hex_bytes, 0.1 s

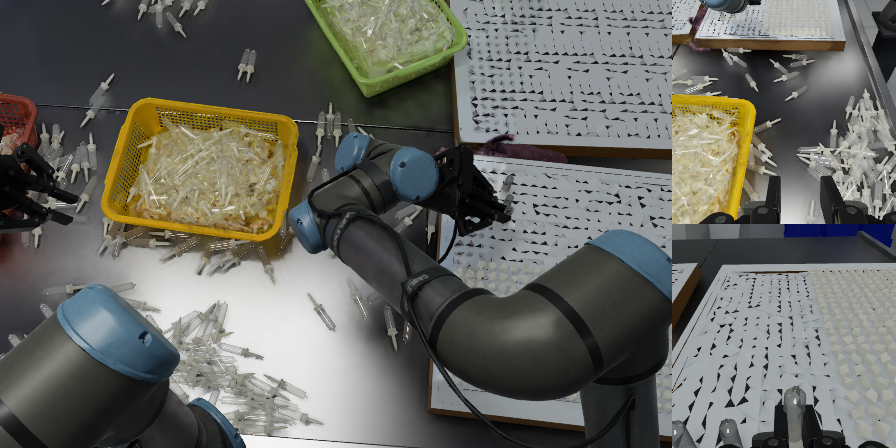R 290 1157 567, 87 48 -10, -12 0 -99, 12. L -391 954 477, 72 69 -6, -8 -1 -100, 29. Camera 1273, 0 90 43, 100 0 0

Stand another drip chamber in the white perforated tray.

7FB7E8816809800803FFF800800800800800800A84
